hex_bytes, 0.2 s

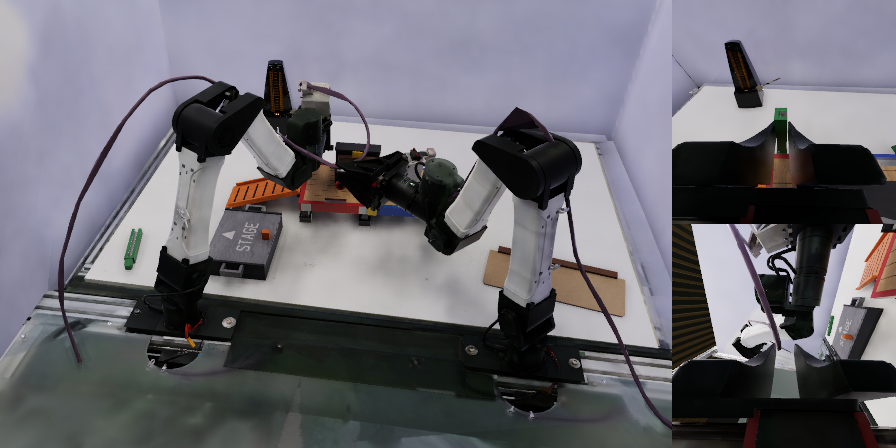R 19 657 959, -79 -17 59, -14 98 10, 28. L -39 712 1221, 9 -2 100, 100 0 -9, 16. Camera 863, 0 63 77, 100 0 0

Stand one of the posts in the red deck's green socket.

800800800800800800B0A7DD7F87FE800800800FFF
